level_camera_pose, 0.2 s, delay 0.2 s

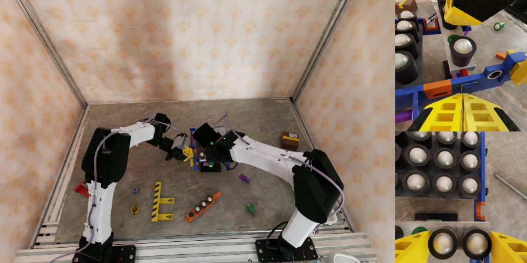R 102 699 454, 14 82 55, 98 -18 2, 56. L -17 747 467, 88 42 -22, -25 0 -97, 0. Camera 833, 1 78 62, 100 -2 0
R526675363514582555598482502056 L496687367588542478475500403000

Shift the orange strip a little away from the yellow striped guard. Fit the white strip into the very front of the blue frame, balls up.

R525675363515582555598481502015 L496686367588542478475500403000
